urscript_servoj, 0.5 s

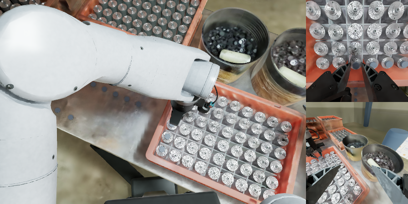R joints 13 57 -8 -127 55 30 49, 251 -413 278, 78 28 -56, 35 -94 1, 78. L joints -27 -99 40 -95 -73 37 -35, 304 -86 107, 0 1 -100, -89 46 1, 25. Camera 102 7 793, 33 -2 -95, -8 -100 0
servoj([0.2352, 1.0009, -0.1412, -2.2147, 0.9564, 0.5320, 0.8621]) # right
rq_move(0) # right
servoj([-0.4746, -1.7225, 0.7007, -1.6534, -1.2804, 0.6416, -0.6065]) # left
rq_move(174) # left

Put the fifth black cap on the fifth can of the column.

servoj([-0.5360, -1.6977, 0.6698, -1.6724, -1.2847, 0.6484, -0.6587]) # left
rq_move(179) # left
